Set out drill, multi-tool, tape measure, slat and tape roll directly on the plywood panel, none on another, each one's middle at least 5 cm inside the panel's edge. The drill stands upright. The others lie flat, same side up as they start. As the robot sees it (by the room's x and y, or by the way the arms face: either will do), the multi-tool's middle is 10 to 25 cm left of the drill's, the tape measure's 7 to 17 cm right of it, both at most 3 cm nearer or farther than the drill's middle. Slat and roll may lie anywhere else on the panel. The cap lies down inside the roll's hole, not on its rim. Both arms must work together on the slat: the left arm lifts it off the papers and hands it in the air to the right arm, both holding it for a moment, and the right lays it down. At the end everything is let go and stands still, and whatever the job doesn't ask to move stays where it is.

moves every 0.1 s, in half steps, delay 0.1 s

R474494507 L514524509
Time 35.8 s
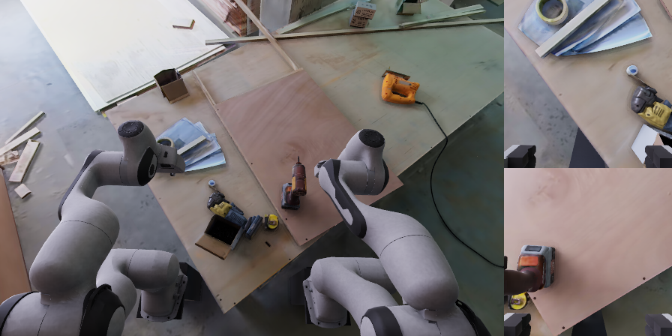C563 R583727354499600503600501496079e580644236 L421728359500600501600500497078e415644243

R448488511498502500500 L529550517
R446488511 L531554517
R432488514498506502500 L541572519496498499490
R423490516495508503500 L548582523496498499490
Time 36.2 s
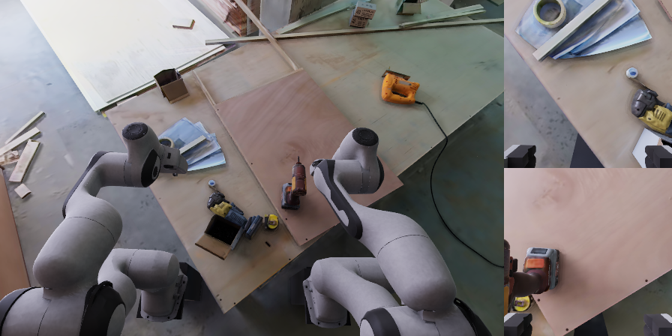C563 R577725355501600504600499496078e580644236 L423732361500600503600501495068e416643247

R414492518493508505500 L553592528
R429496517491506504500 L546580524495498497500
R426500519489506504500 L548582525495496497495
R422504520489508504500 L547582527495496497495
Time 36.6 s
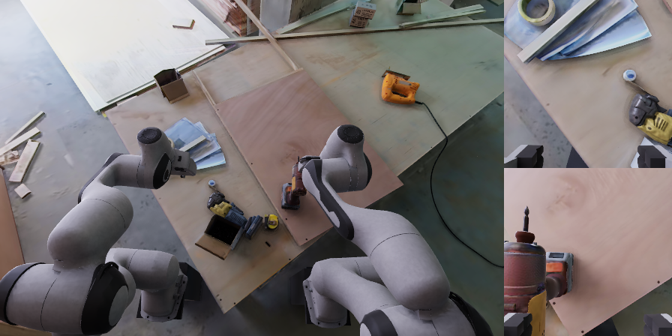C563 R567723357502600505600499494078e580643238 L429743364500600503600501495065e416639257

R413506522489510504500 L553588528
R424506518489508504500 L546574522
R435514517489508504500 L548578525494496499500
R444520514489508504500 L549580527
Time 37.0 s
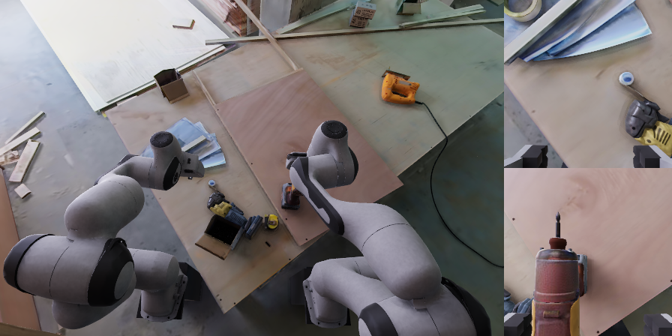C563 R558723359502600504600499491078e579642242 L435752367499600502600501495061e418638268

R444526514491508504500 L554586532
R452524512491506504500 L547574529
R465518511493506505500 L549580531497498497496
R477514509495504505500 L548584533
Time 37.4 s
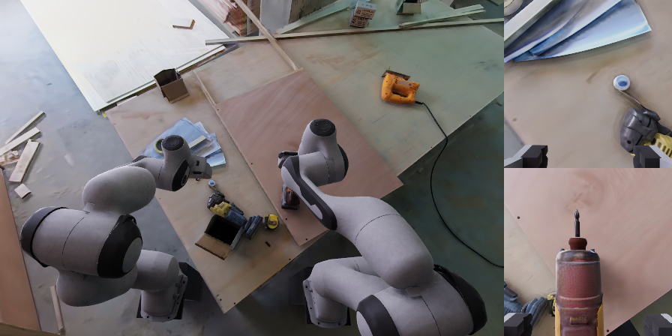C563 R551725360502600501599498490078e578640247 L441763370500600502600500496060e420638282

R486510509497504505500 L552590534
R488508508497504505500 L545578528
R489506506497504503500 L547582531
R489506506497504503500 L547580531
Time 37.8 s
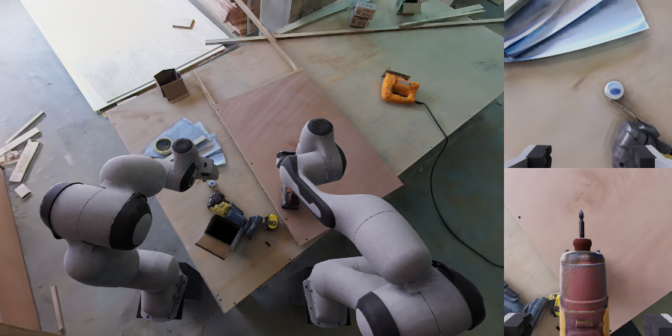C563 R551725360502600501599498489078e578640248 L447773374501600502600499496056e423640296

R489506506 L545578530
R491506504 L543574528
R493504503 L532560521
R498502502 L526552520
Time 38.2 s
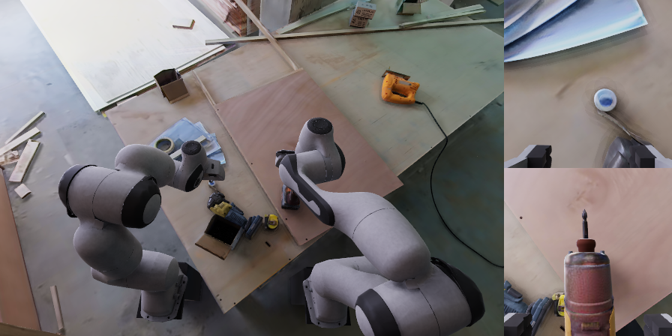C563 R549726361501600500599499488078e578640249 L452781376501600501600499496056e425643306

L520544519
L517538518
L515536516
L514534513
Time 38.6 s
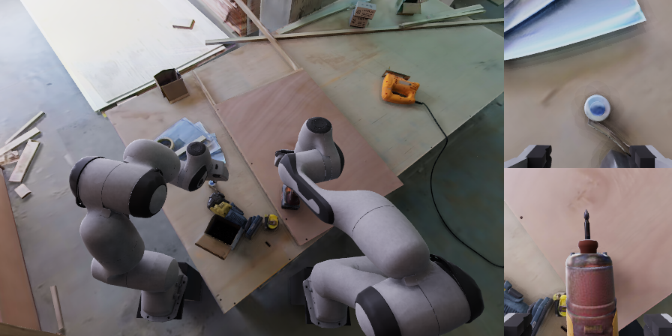C563 R549726361500600500599500488078e578639250 L456786379501600501600499496056e427646313

L512532511
L512532511
L512532511
L510528510
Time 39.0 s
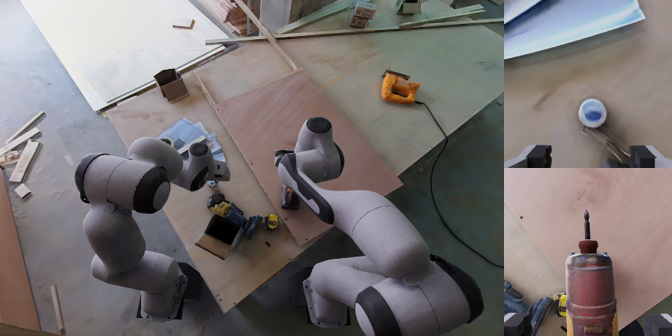C563 R549726361500600500599500488078e578639250 L457789379501600501600499496056e428648316

L506524510
L502520509
L501516506
L501514506
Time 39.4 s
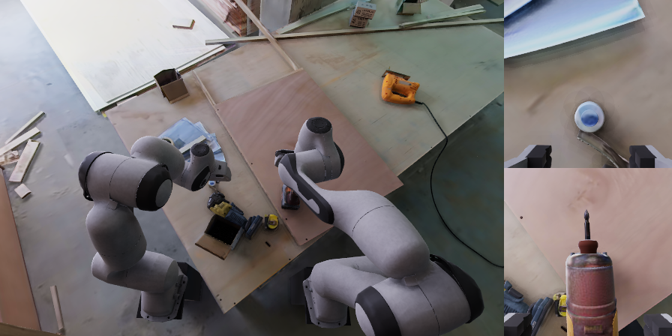C563 R549726361500600500599500488078e578639250 L458790380501600501600499496056e428649317

L501512504
L503510503
L502506500
hold
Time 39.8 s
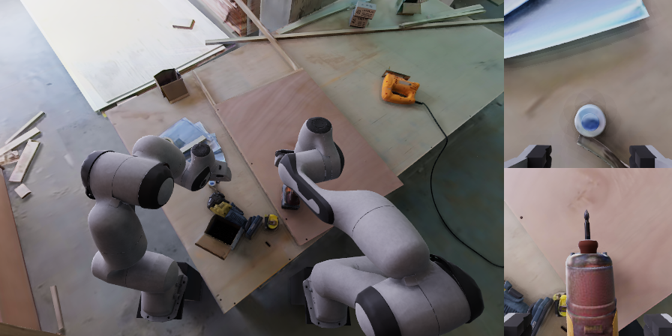C563 R549726361500600500599500488078e578639250 L458792380501600501600499496056e429650319

hold
L498496500
L500496500
L500496500
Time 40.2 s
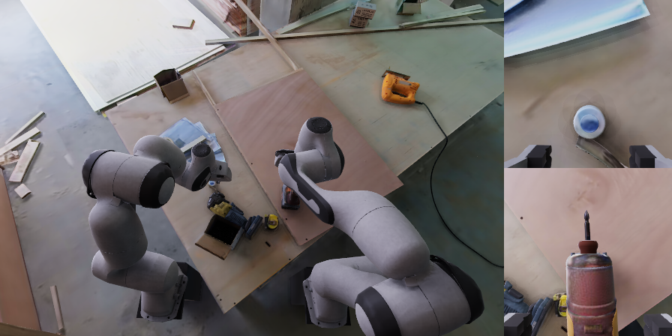C563 R549726361500600500599500488078e578639250 L458792381501600501600499496056e429650319

L500496500
hold
R500504498
R500504498 L498496498
R502502498
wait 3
R502522500500496500500 L499516506
R502540500500492500500 L497532512498500502500
R502548500500490500500 L499540516
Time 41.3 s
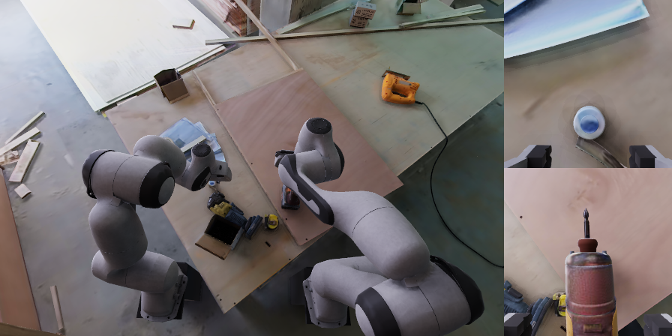C563 R549727361501600500599499488078e578640250 L458792381501600501600499496056e429651320

R500552502500490502500 L501550515
R497548505498492502500 L505554513
R494542509498494502500 L506554510
R491538512498494502500 L507548508
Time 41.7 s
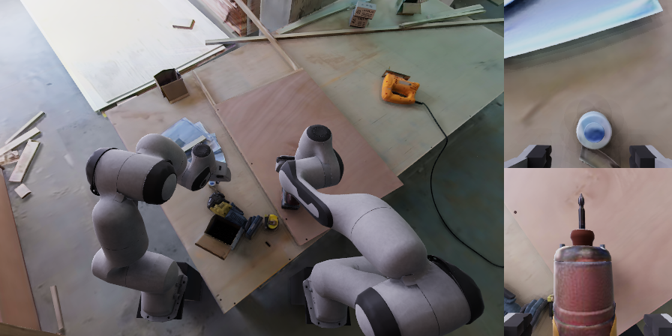C563 R551733359501600501599499490078e578639250 L457796382500600500600500496056e430653322

R489534514498494502500 L505542507
R489532514498494502500 L505536507
R489532514498496502500 L505534507
R491534514 L505534507
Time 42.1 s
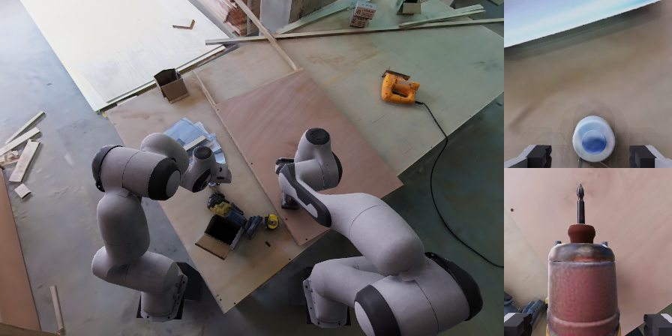C563 R550736359501600501600499490078e577639251 L457800382500600500600500496056e431656326

R491530514 L505530507
R491524512 L505526507
R491520512 L503522507
R491516512 L503518507
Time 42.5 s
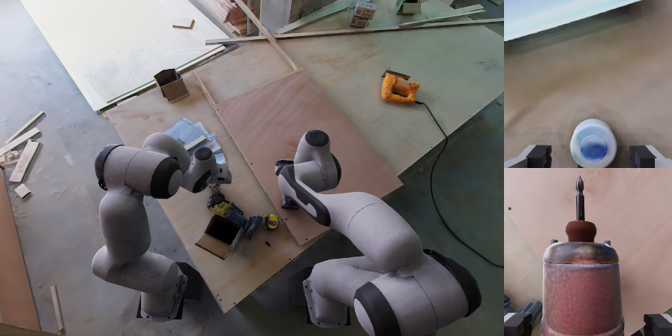C563 R550738359501600501600499490078e577639253 L458802382500600500600500496056e432657327

R491514514 L503516507
R491514514 L503512505
R491512512 L502506502
R492508510
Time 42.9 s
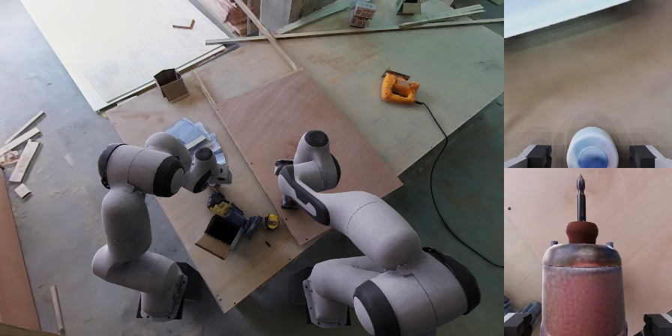C563 R550739360501600501600499491078e577639254 L458804383500600500600500496056e432658329

R494502509
R496496507 L498496500
R497494505 L498496498
R500494502 L498496498
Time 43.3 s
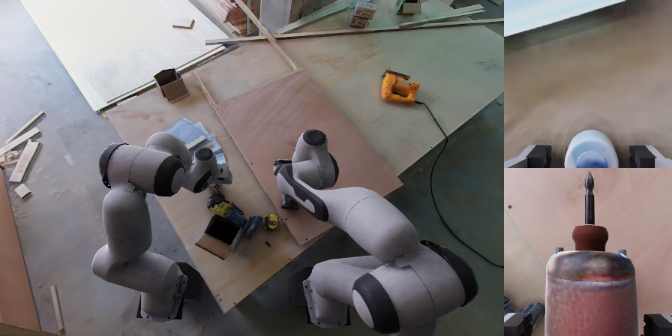C563 R549741361500600500600500492078e577638257 L458805383500600500600500496056e432659330

R502496498 L498496498
R503498497 L498496498
R503498495 L498496498
R503498495 L498496498
R503498495 L498496498
R503498495 L498496498
R503498495 L498496498
R501498496 L498496498
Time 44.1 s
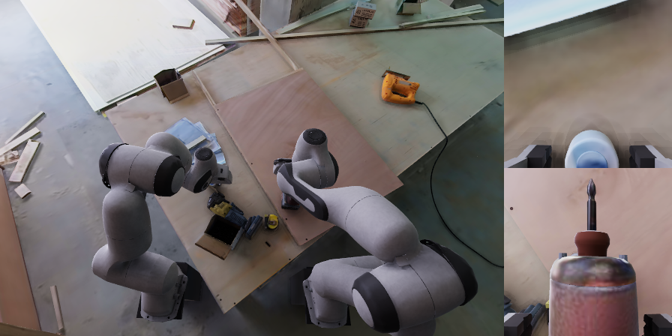C563 R549740362500600500600500492078e577638257 L458805383500600500600500496056e432659330

R501498496 L498496498
L498496498
R500498498500500500460 L498496498500500500460
R500498498500500500460 L498496498500500500460
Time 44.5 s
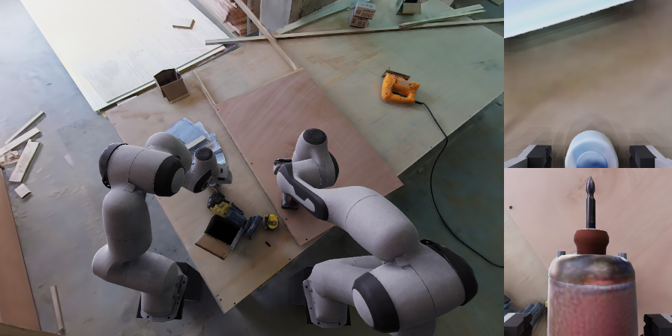C563 R549740361500600499600500492064e577638257 L458805383500600500600500496041e432659329

R500498498500500500460 L498498498500500500460
R500498498500500500460 L498498498500500500468
R500498498500500500460 L500500498500500500468
R500498498500500500460 L500500500500500500468
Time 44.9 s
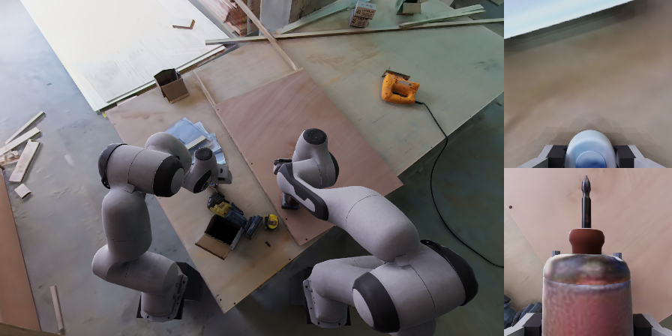C563 R549740361500600499600500492053e577638257 L458804383500600500600500496032e432658329

R500470498 L503472503
R500440498 L507444508
R519416508500496500490 L526420538
R538390525504494501490 L548406564
